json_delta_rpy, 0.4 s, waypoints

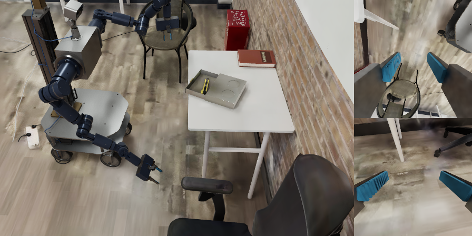R 636 -427 -452, 73 -2 -69, -4 -100 -1, 91. L 568 410 86, 0 0 -100, -91 -41 0, 47. Base. Camera 939 -1670 1351, -10 70 -70, 99 14 0

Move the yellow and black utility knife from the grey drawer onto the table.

{"right": {"position": {"x": 0.0, "y": 0.0, "z": 0.1}, "rotation": {"roll": -0.1, "pitch": 0.0, "yaw": 0.0}}, "left": {"grip": 0.49}, "base": {"forward": 17.2, "left": -3.7, "turn_left": -2.2}}
